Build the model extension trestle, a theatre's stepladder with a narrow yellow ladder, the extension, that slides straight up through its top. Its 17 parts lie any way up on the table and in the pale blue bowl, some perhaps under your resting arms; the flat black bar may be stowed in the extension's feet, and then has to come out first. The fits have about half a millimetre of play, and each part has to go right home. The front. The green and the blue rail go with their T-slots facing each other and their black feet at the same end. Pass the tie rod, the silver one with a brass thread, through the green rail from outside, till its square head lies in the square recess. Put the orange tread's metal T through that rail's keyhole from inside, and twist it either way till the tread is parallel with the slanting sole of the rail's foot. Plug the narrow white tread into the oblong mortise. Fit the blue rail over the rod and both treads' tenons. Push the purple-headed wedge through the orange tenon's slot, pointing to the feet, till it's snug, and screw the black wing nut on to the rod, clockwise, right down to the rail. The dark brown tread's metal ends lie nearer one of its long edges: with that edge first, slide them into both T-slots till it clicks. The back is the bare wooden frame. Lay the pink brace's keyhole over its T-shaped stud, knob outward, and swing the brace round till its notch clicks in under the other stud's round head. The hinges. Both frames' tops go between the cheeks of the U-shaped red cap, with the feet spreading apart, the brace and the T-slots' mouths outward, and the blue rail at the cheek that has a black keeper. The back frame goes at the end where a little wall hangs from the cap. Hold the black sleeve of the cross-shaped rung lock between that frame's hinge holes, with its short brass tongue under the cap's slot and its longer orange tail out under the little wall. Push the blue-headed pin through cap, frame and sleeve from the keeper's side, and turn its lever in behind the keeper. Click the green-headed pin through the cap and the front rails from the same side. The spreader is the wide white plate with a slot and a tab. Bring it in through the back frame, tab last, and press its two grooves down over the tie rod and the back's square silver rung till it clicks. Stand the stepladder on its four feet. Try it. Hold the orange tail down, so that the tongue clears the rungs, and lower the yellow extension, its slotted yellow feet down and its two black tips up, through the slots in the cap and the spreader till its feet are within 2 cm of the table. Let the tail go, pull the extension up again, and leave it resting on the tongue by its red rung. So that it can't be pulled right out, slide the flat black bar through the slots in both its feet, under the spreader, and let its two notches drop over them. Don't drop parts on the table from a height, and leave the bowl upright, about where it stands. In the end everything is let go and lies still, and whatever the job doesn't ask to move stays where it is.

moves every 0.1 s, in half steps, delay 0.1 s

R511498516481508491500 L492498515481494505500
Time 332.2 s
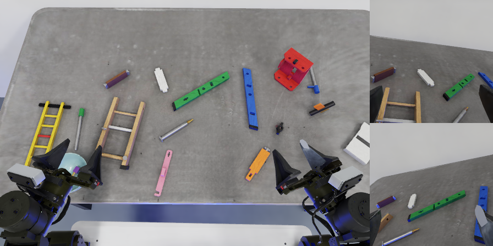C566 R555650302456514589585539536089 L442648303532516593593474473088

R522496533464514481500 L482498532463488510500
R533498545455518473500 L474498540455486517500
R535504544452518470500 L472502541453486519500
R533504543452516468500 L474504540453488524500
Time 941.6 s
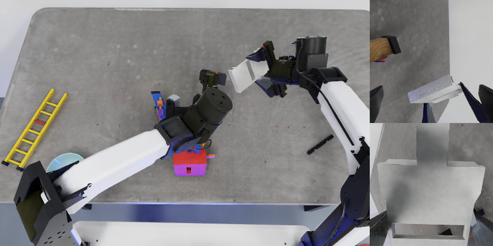C566 R538662366441561553539579453072 L519653343528547583501413549087

R445436497516496514490 L520470499510482447500
R474456503514500506490 L522478511509486456500
R488470510513502503490 L521488523506490463500
R498476515513502501490 L512504520503494481500
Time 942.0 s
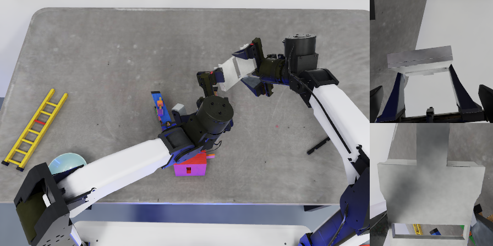C566 R531657363436557552536582455072 L524647345533531589469415541087

R500474516513502501490 L505506509500498494500
R501474518515502500490 L502506499
R498474517515502500490 L500508500
R499472519515502500490 L500508500
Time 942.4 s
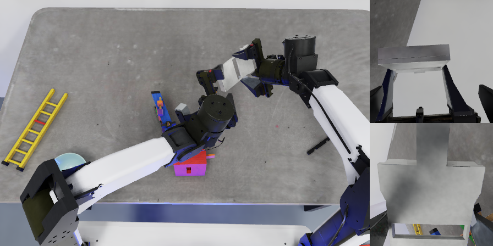C566 R531657363436556553535582455072 L524647346533530590466415541087

R498474517515502500490 L499508498
R500472516515502500490 L499510498
R501472518515502500490 L499510498
R499474519513502501490 L499510498
R499474519513502501490 L499508498
R498474517513502501490 L500510500
R500474516513502501490 L499510498
R500474516513502501490 L499508498
R498474517515502500490 L499508498
R498474517515502500490 L500510500
R499474519515502500490 L499510498
R499474519513502501490 L499508498
R498474517515502500490 L500508500
R498474517515502500490 L499510498
R498474517515502500490 L499508498
R499474519515502500490 L500508500
R499474519513502501490 L499508498
R502478514510502499490 L499510498
R501482512508502500490 L500510500
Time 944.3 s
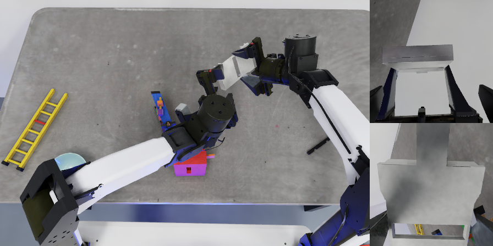C566 R531656364436555554535583457072 L524647346533530590466415541087

R501484510508502500490 L500508500
R501484510508502500490 L499508498
R501484512508502500490 L504520507495502504500
R501484512508502500490 L506530515490502503500
R501484510508502500490 L512534530490502503500
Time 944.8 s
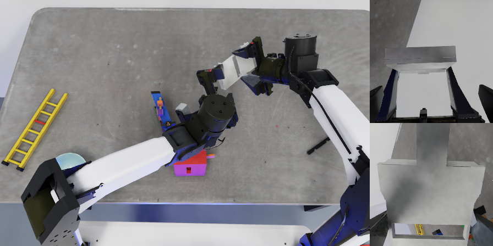C566 R531656364436555554535583457072 L525649348533532589466416542087

R501484510508502500490 L516526535495502504500
R501484512508502500490 L513518525
R501484512508502500490 L510516520
R501484512508502500490 L509514518
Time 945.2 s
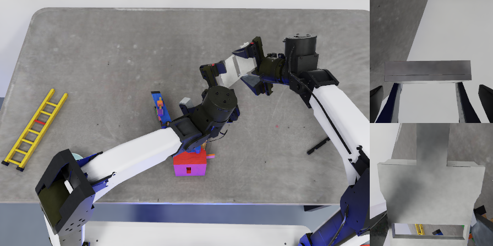C566 R531656364436555554535583457072 L527652354532533589466417544087

R501484510508502500490 L509516518
R501484510508502500490 L509514516
R501486510506502500490 L508510512
R500488508506502500490 L508510512
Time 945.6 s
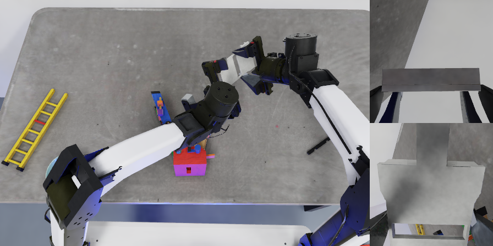C566 R531655364436554555535583457072 L528653357532533589466417544087

R500488508506502500490 L508510512
R500488508506502498490 L508512512
R500490508 L505510511
R500490506 L504508505
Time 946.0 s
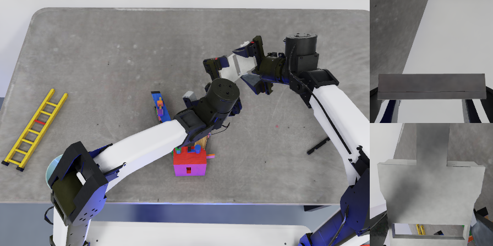C566 R531655365437554555535584457072 L529654359532533589466417544087

R500490506 L502508501
R500490506 L504508499499502504460
R500490506 L504508499499502502460
R500490506 L502508499499502504460
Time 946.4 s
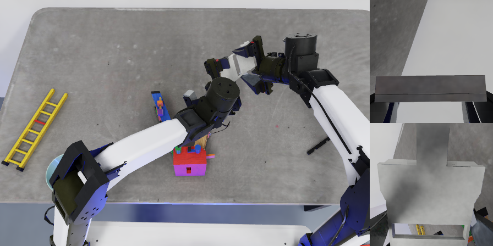C566 R531655365437554555535584458072 L529654359532533588466417544072

R500490506 L502508499499502504460
R500490506 L502508499499502504460
R500492506 L502508499499502502460
R500492506 L502508499
